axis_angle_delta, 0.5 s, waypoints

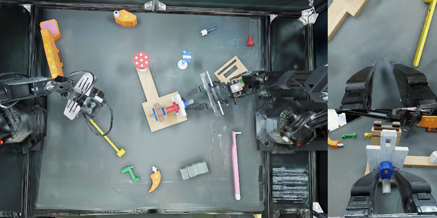R 71 -110 72, -35 90 -28, 93 38 5, 23. L 74 179 40, -17 -49 -85, -87 48 -10, 26. Camera 10 10 846, 5 -6 -100, 1 -100 6

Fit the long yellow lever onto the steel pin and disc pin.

right gripper: 0.0
left position: -3.9 5.1 1.6; rotation: -0.27 0.57 -0.78 23.7
